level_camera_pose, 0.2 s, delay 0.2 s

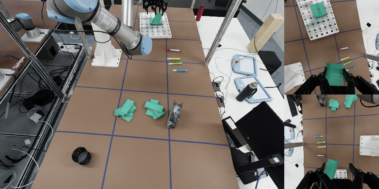R 95 550 1150, 13 99 4, -99 12 8, 87. L 155 620 1280, 10 99 -5, 94 -11 -32, 60. Camera 1004, 1 82 58, 100 -1 0
R524638538513599504401512508087 L539655570510599495594489468060

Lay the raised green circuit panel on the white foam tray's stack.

L555682599503600497575496434026
